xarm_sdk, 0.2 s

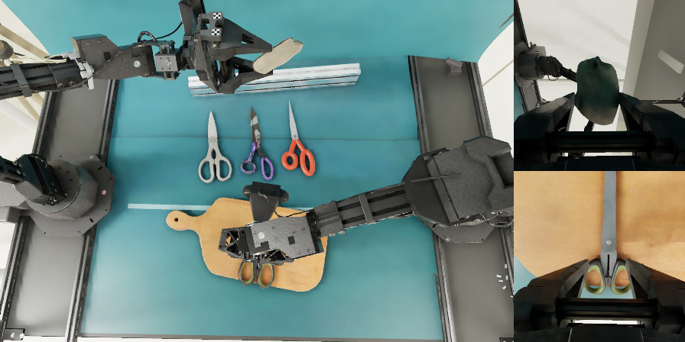R -126 5 57, 0 0 -100, -15 -99 0, 45. L 167 -2 343, -1 -100 5, 4 5 100, 54. Camera -168 2 806, 29 1 -96, 2 -100 -1
right.set_servo_cartesian([-125.9, 5.2, 56.6, -179.9, 0.2, -8.4])
right.set_gripper_position(551)
left.set_servo_cartesian([166.7, -1.7, 342.9, 86.9, 2.3, -0.7])
left.set_gripper_position(660)

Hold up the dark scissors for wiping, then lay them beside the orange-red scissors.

right.set_servo_cartesian([-125.0, 1.5, 47.0, -180.2, 0.0, -8.5])
right.set_gripper_position(545)
left.set_servo_cartesian([166.7, -1.7, 342.9, 86.8, 2.4, -0.6])
left.set_gripper_position(155)
